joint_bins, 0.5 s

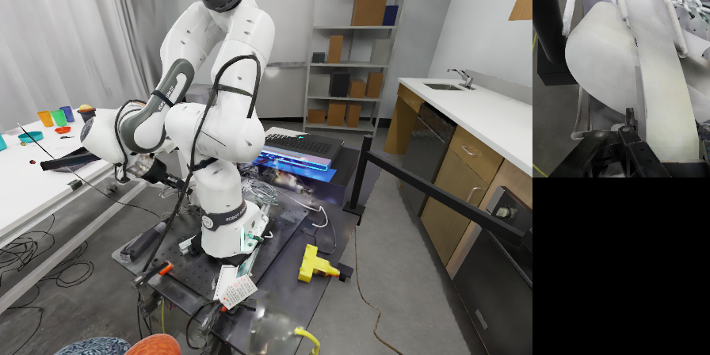R joints -1 -42 -89 -163 -75 98 -20, 77 243 102, 59 -21 -78, -11 -98 18, 45. Camera -395 -387 588, 73 45 -51, 53 -85 0

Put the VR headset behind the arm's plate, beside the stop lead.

147 131 110 129 117 128 137 13
